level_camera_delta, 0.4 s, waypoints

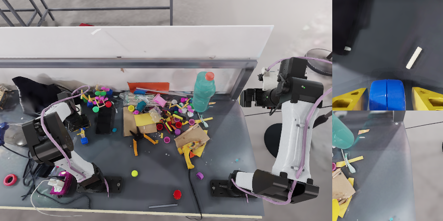R 335 590 377, 0 89 46, 100 2 -4, 94. L -457 870 405, -13 99 10, 92 8 38, 39. Camera 892, -2 87 50, 100 2 0

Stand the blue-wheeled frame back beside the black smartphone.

R500500500500500500501 L502452498500500501510
